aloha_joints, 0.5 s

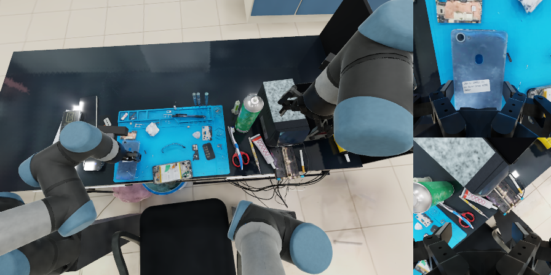R joints -204 -117 117 -88 -91 19, 320 -398 289, -4 0 -100, -67 -74 3, 85. L joints -238 -89 138 -139 -90 -52, 306 160 43, 1 0 -100, -11 -99 0, 70. Camera 138 -138 755, 31 -2 -95, -7 -100 0
[-4.159, -1.553, 2.408, -2.428, -1.566, -0.911, 0.82, -3.557, -2.036, 2.038, -1.536, -1.586, 0.323, 1.00]

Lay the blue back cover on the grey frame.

[-4.337, -1.412, 2.267, -2.425, -1.574, -0.233, 0.35, -3.557, -2.036, 2.038, -1.536, -1.586, 0.323, 1.00]
